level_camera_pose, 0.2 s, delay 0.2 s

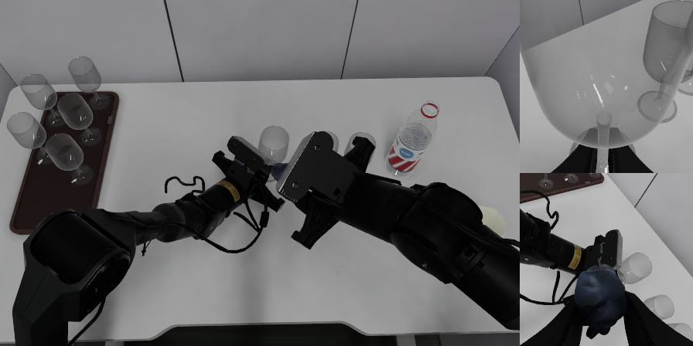R 49 518 267, -48 67 57, 56 -27 79, 27. L 12 781 430, 54 47 69, 76 7 -65, 7. Camera 866, 0 88 47, 100 0 0
R512630317452567557556473579027 L503695358554547569576507435007

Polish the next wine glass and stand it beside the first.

R515635316458573554556474579000 L511708363555547569578500438000
